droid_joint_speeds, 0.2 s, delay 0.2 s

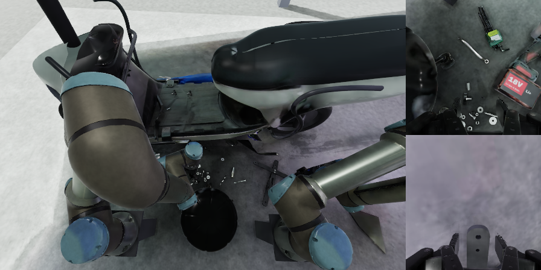R joints 25 -23 118 -162 -83 -127, 295 -585 39, -7 41 -91, -87 42 26, 55. L joints 28 -54 136 -163 -91 -5, 282 96 219, -8 15 -99, 83 56 2, 54. Camera 73 2 1131, 45 2 -89, 2 -100 -1

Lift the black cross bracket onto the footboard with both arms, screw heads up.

[0.00, 0.00, 0.00, 0.01, 0.00, 0.00, 0.87, 0.00, 0.00, 0.00, 0.00, 0.00, 0.00, 0.38]
